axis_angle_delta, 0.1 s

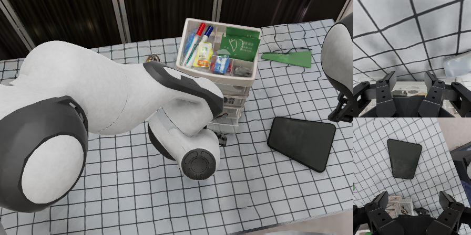R 300 -396 326, 2 -1 -100, -90 44 -2, 85. L 401 -159 33, 54 -22 -81, 38 92 1, 50. Camera 50 -8 880, 44 -9 -89, -19 -98 0

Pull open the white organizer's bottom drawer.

right position: 0.0 0.0 0.0
left position: -0.2 0.1 0.0; rotation: -0.29 -0.63 0.72 0.2; gripper: 5.0
